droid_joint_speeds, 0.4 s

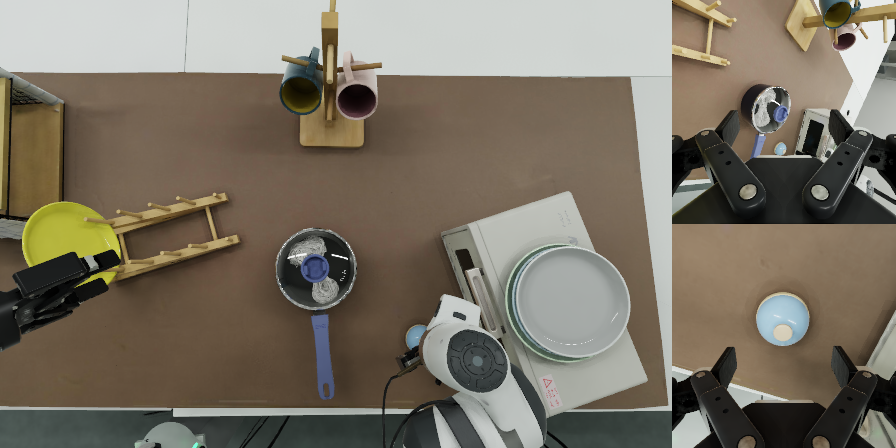R joints 12 -21 23 -150 11 122 2, 287 -199 78, -15 -8 -99, 42 -91 1, 87. L joints -17 -41 11 -140 -34 125 -25, 447 302 360, 40 -58 -71, 41 -58 70, 87. Camera 451 0 864, 12 -1 -99, 0 -100 1

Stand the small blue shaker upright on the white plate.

[-0.01, 0.12, 0.03, -0.06, -0.01, 0.18, 0.02, 0.00, 0.00, 0.00, 0.00, 0.00, 0.00, 0.00, 0.00, 0.00]
